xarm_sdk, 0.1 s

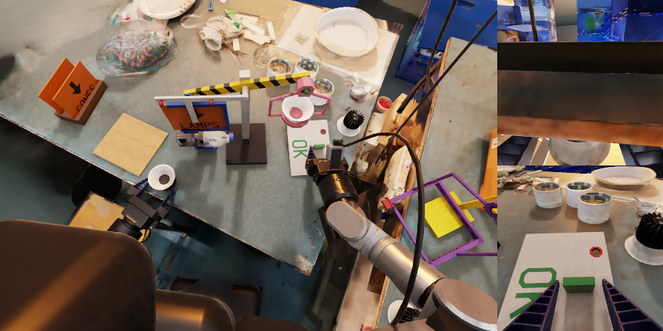R 501 -358 40, 91 16 -37, 17 -98 0, 54. L 329 123 21, 90 -44 -5, 44 90 0, 82. Camera 146 -165 762, 35 4 -94, 11 -99 0
right.set_servo_cartesian([500.9, -358.4, 40.0, -179.5, -68.0, 9.5])
right.set_gripper_position(443)
left.set_servo_cartesian([328.9, 123.0, 20.7, -179.2, 86.9, 154.7])
left.set_gripper_position(673)

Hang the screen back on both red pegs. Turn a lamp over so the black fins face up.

right.set_servo_cartesian([500.9, -358.4, 39.9, -179.5, -68.0, 9.5])
right.set_gripper_position(415)
left.set_servo_cartesian([333.1, 122.4, 20.6, -181.7, 86.8, 152.2])
left.set_gripper_position(646)
